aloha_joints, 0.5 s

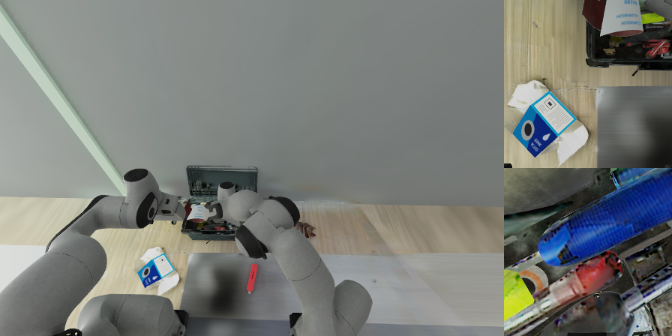R joints 44 52 -7 -96 24 140 90, 492 95 74, -19 7 -98, -43 -90 2, 0. L joints 0 -38 1 -160 1 120 45, 322 306 400, -3 0 -100, 0 -100 0, 78. Camera -94 -54 1204, 66 1 -75, 2 -100 1
[0.001, -0.659, 0.014, -2.788, 0.016, 2.096, 0.789, 0.99, 0.759, 0.908, -0.120, -1.682, 0.423, 2.436, 1.568, 0.00]

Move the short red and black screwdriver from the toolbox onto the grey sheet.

[0.001, -0.659, 0.014, -2.788, 0.016, 2.096, 0.789, 0.99, 0.708, 0.904, -0.061, -1.692, 0.456, 2.432, 1.541, 0.59]
